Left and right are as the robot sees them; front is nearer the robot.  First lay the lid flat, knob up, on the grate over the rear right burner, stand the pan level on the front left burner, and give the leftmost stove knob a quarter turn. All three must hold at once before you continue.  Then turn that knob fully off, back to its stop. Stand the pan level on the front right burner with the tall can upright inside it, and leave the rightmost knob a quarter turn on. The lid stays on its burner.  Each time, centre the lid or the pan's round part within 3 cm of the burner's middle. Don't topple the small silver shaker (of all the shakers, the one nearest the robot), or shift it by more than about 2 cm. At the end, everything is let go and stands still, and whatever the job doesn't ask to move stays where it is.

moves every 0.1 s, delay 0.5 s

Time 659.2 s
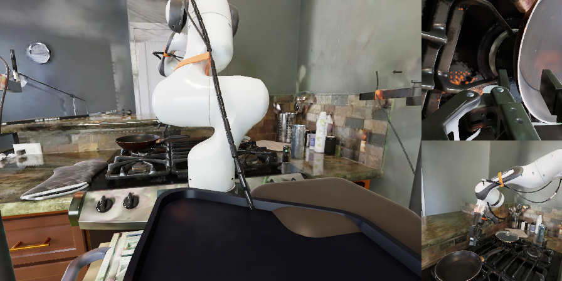C511 R436541522457586474426450455032e495444430

R481537491
R482534492
R488524495
R493514498
R496507500503500501500
R498503501503500501468
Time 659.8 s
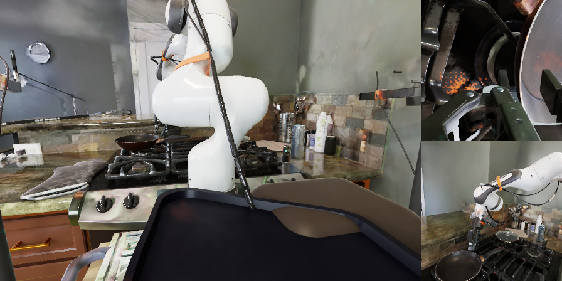C511 R433548520457586473426449455032e494445431

R498503500503500501468
R498503500503500501470
R498502499502500501479
R498501498502500501489
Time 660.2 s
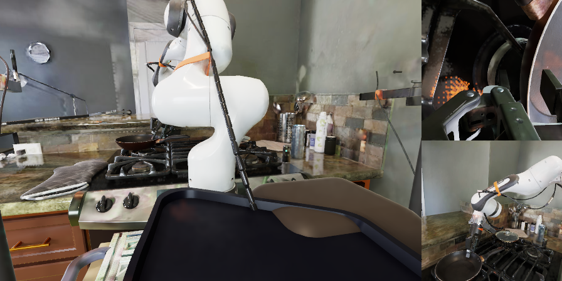C511 R429554518457586473426449455032e493447432

hold
R501500498
R501500498
R501500498
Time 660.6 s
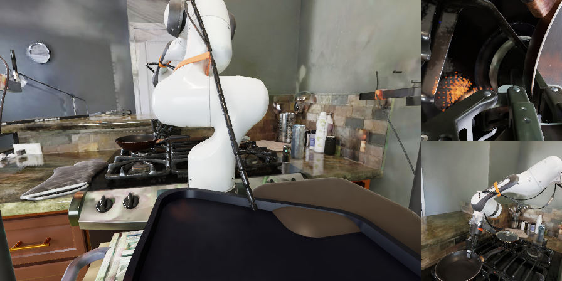C511 R429555518457586474426450455008e493446432

R501500498
R501500498
R501500498
hold
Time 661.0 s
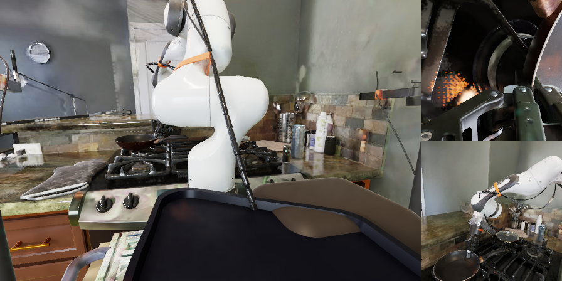C511 R429555519456586475427450454004e493446432

hold
R501491499499500499496
R501483500
R500476500498500499496
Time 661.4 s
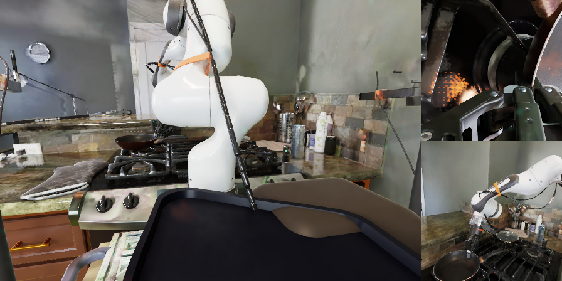C511 R429555518456587476427450454004e493446431

R500469500497500499496
R500470499497500499496
R500475501497501499496
R500480502497501499496
R500485503497501499496
R499487503497501499496
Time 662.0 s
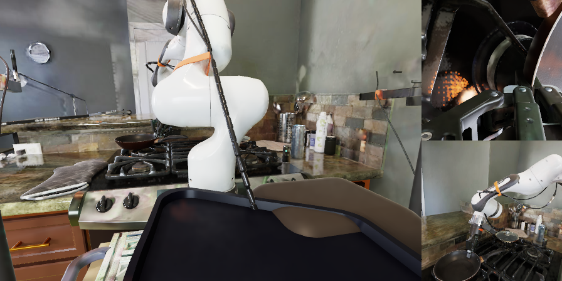C511 R429554518456587476427450454004e493445431

R499487503497501499496
R499488504
R500492504
R500497503
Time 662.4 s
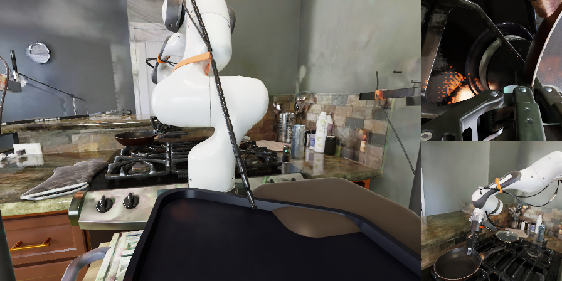C511 R429550517457587475427450453004e493444429

hold
R499503500
R499504500
R499503501
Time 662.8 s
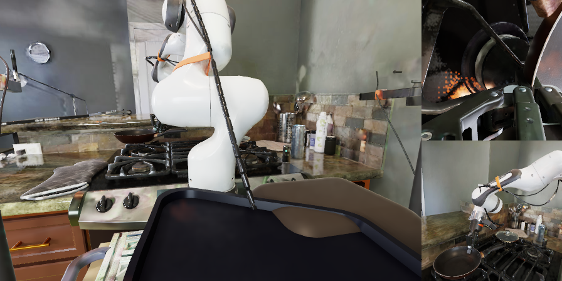C511 R429547517457586474426450455004e493444429

R499503501
R499502501
R498500501
R499499502
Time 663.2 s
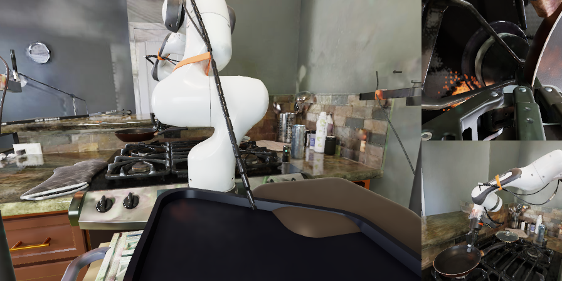C511 R429546518458587473426450455004e493444429

R499499501
hold
hold
hold
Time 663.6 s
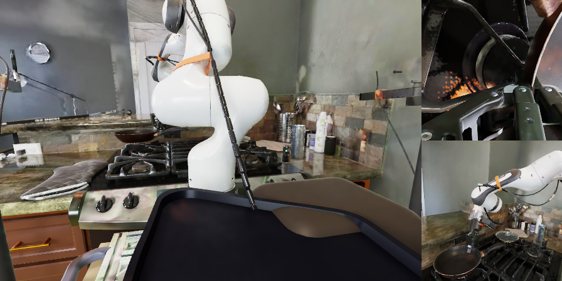C511 R429547518458586473426450455004e493444430

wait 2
R501500494501496500496
R502500487501492500496
R503499475501484500496
R505499464500479500496
R507498456499475500496
R509497452500474500496
R510496450500473500496
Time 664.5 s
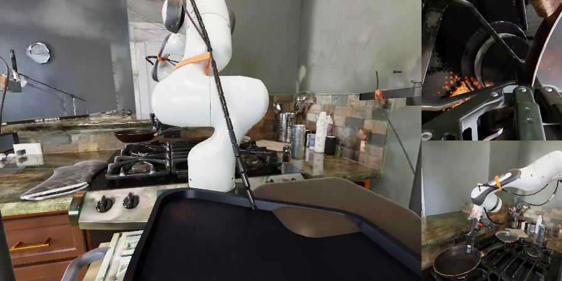C511 R429547518458587473427450454004e492444430

R512494449500473500496
R513494448500472500496
R513494448500472500496
R513498449501473500496
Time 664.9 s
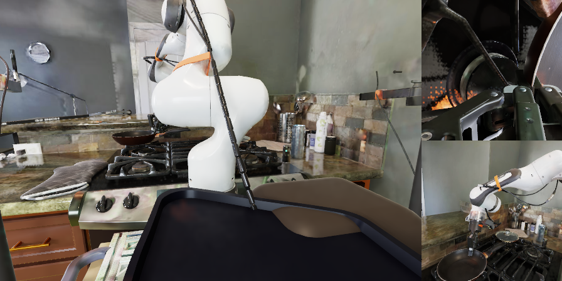C511 R428548510464587465437450441004e492444429

R513501453501475500496
R512501461501480500496
R512503467500483500496
R511503472500486499496
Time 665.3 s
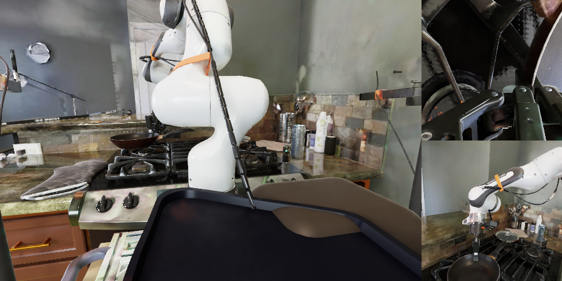C511 R429548499474586456455449426004e491442427

R510504475500487499496
R509502479501490499496
R508502483501493499496
R507502486501495500496
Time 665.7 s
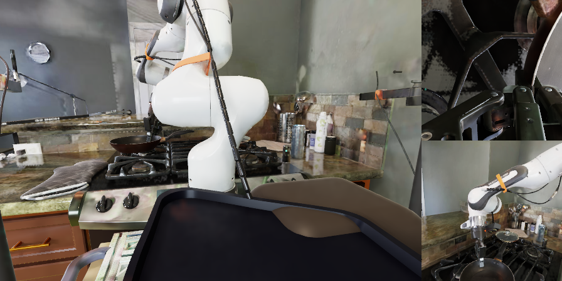C511 R430550488484586452474449418004e490440424

R507503489501496500496
R506505490501497500496
R506507492502497500496
R505506493
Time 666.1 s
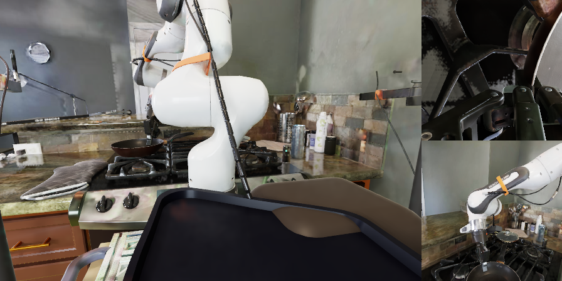C511 R431552484489586450482449416004e490439424

R505504494
R504502495
R504501496502499500528
R504501496502499500528
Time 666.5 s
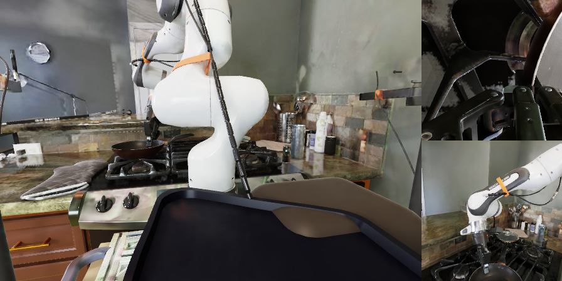C511 R432554482490586449484448416004e490439424

R504501496502499500527
R504501496502499500518
R503502496502499500509
R503502497
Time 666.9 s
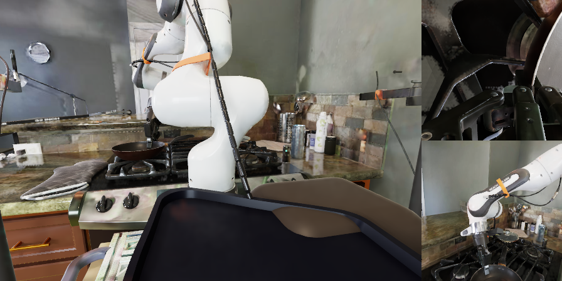C511 R432555482491586449484448416005e490439424

R501502498
hold
hold
hold
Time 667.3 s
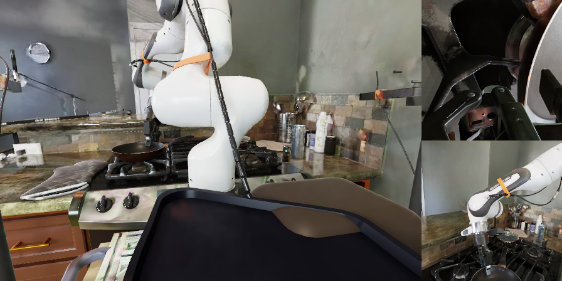C511 R432554481491586450485449415032e490439423

hold
hold
hold
hold
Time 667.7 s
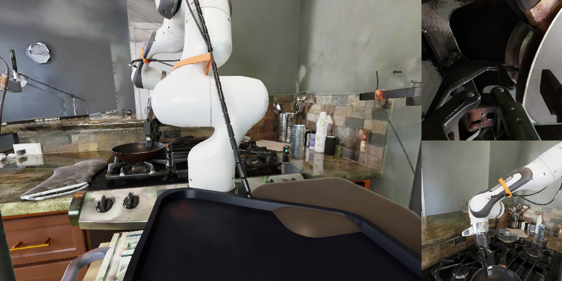C511 R433555480492587451485451414032e490438421

hold
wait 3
R501488508
R502476515
R502459513501503499500
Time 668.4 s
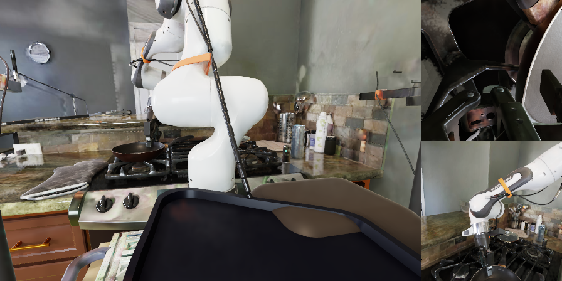C511 R433555481491587451485450414032e490438421

R503446507502507498500
R501455487504512497500
R500469468505515497500
R501484453506516496500
R502496445508518495500
R502501442509519494500
R502502442509519494500
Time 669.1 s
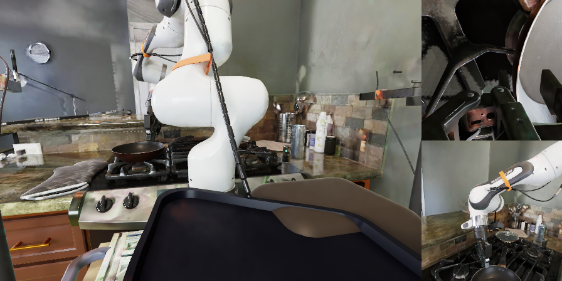C511 R432546485489588454483453413032e490436418

R502501442510519494500
R503500443510519494500
R503500445511519494500
R503499446511519494500
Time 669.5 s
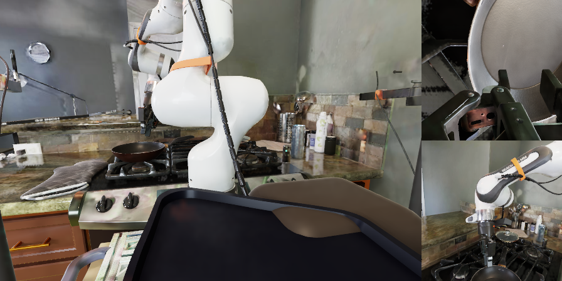C511 R430540475483590461470457415032e490429404

R503499446511519494500
R503499448511519494500
R503500449511519494500
R503502449512519494500
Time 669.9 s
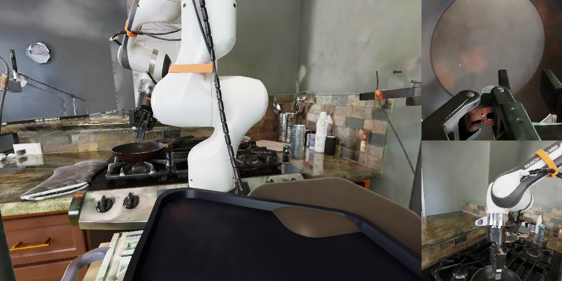C511 R427540460479593470455464418032e490424384

R503502451512519494500
R504506452512519494518
R504509453512520495518
R504510458512519495516
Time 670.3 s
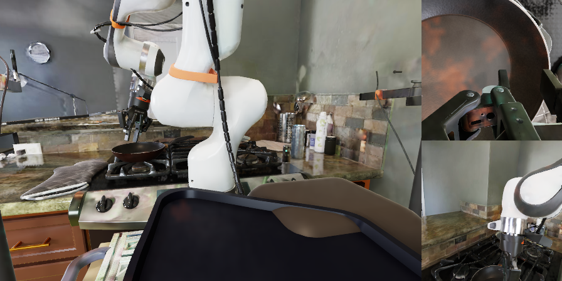C511 R425540446477596482441471425032e491424363

R504515460512519495507
R503519461513520495500
R502520464512519495500e521541447
R502525466512519495500e518539453
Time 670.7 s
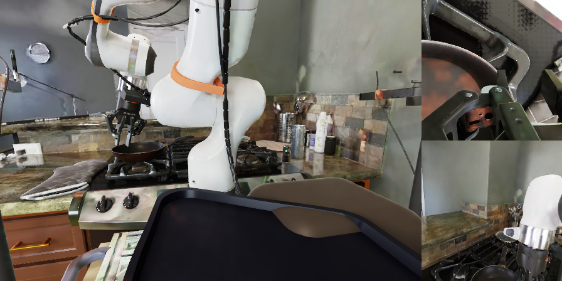C511 R423541431478597493428479434039e496429343

R502527469512519495500
R501529470512518495500
R500530471512517496500
R499528473510516496500
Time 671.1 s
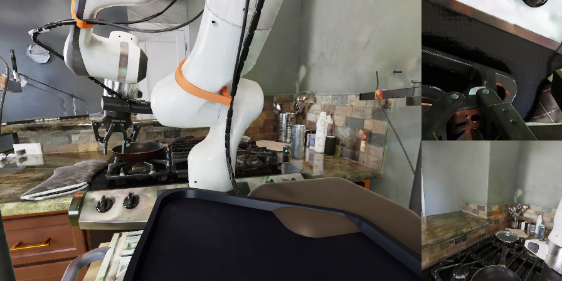C511 R422546418481598505417486446050e503437328

R499525476509514497500
R499521480507511497500e501524479
R498517483506509498500e499523481
R497514485505507498500
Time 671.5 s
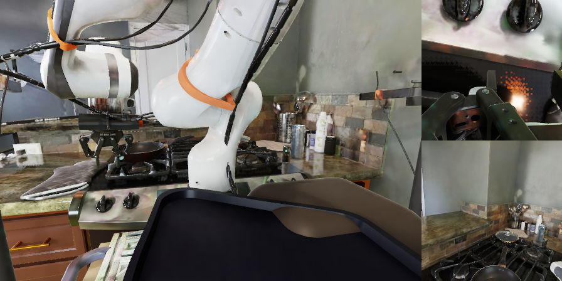C511 R421554408486598517408494461050e507445319

R495512487504506498500
R494511487504505498500
R494511486503505497500e496518486
R494511487503505497500
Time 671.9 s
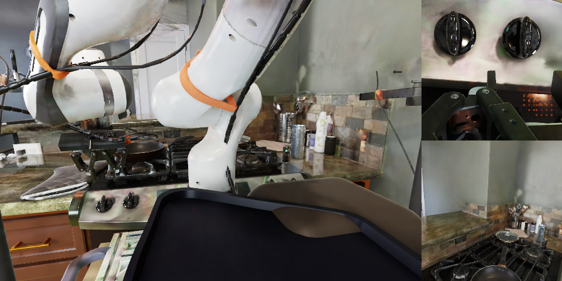C511 R421561401490596526404498473050e509450314

R495511487503505497500
R496511488502504497500
R497510490501503497500
R497508491500502497500
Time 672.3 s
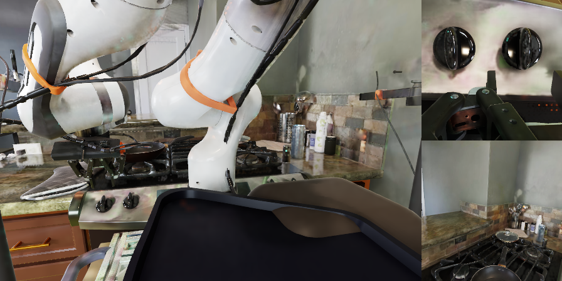C511 R421563399492595530402499478050e510453311

R497507492500502496500e493512490
R497507493500502496500e493512490
R497507492500502496500
R498507492500502496500
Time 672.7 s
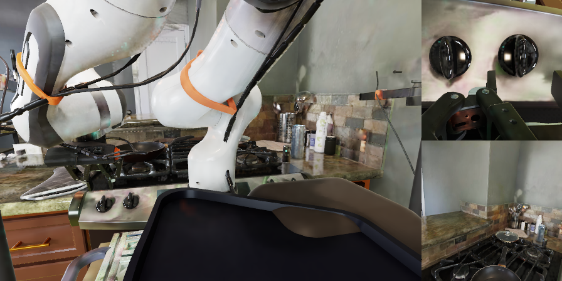C511 R420565397492594532402499481050e511456310

R498506494500501497500
R498503497
R499501499
hold
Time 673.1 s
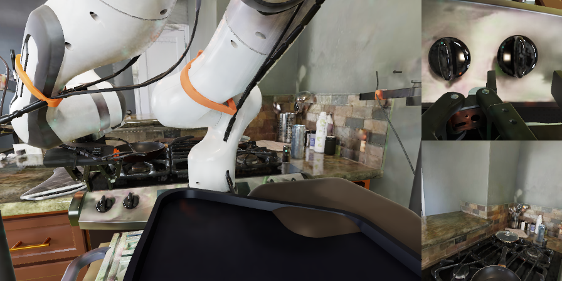C511 R420565397493594532402499482050e511457309

hold
hold
hold
R500507501
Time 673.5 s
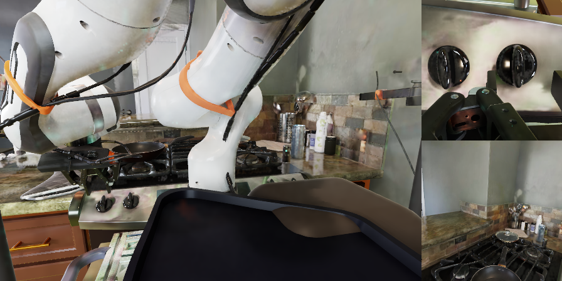C511 R420567395496594533402502483050e509459307

R500514502
R500514503
R498515506
R496514506
R495514506e476491504
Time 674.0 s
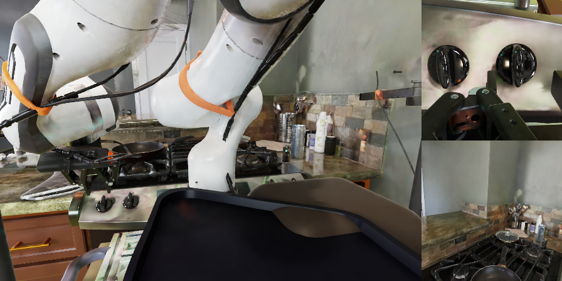C511 R419567395496594533401502483050e508460307

R495513504e478492504
R495511504
R495509504
R495509504499497501500
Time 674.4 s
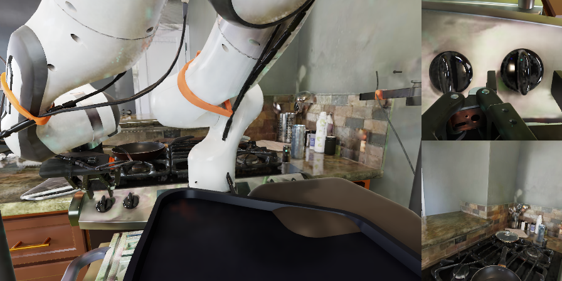C511 R420570396497594534401502485050e506461306

R495509504499497501500
R495507502499497501500
R495504501499497501500
R494502499499497501500e494492506
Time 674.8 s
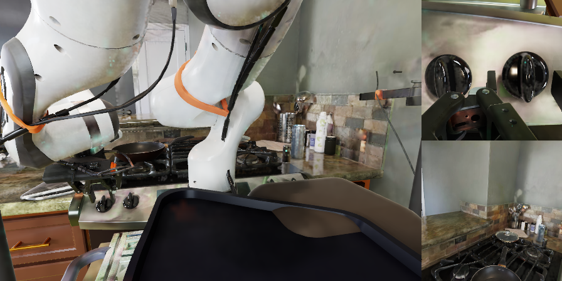C511 R420574398497594533401502485050e501461305

R495501498499497501460e496492505
R495500498500497501460
R496500499500497501460
R497500499500498501462
